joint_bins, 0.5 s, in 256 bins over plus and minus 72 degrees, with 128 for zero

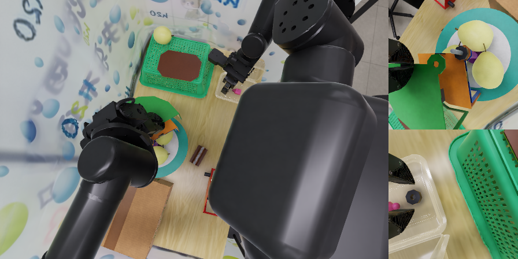R joints -38 -83 114 -120 -115 -10 -36, 89 -359 46, 3 -1 -100, -39 -92 0, 39. L joints -87 24 -92 -123 -161 -50 66, 293 -69 349, -19 -24 -95, 70 -71 4, 4. Camera 156 19 973, 4 -15 -99, -97 -25 0

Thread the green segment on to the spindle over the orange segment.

129 128 127 128 128 128 128 97 126 128 126 128 131 129 125 0
